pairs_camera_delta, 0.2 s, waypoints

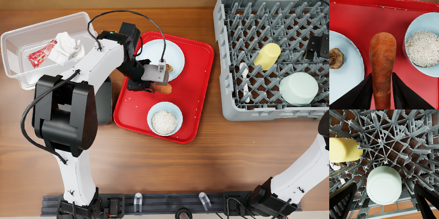R 477 -152 699, 4 13 99, 97 24 -7, 91. L -42 -78 777, 47 38 80, -18 93 -33, 30. Camera 789, 0 -30 -95

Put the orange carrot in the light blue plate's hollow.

R: position x=+0 y=+0 z=+0 rotation rx=+0.0 ry=+0.1 rz=+0.0 grip=+1 | L: position x=+1 y=-5 z=-11 rotation rx=+1.3 ry=+0.4 rz=-0.7 grip=-11
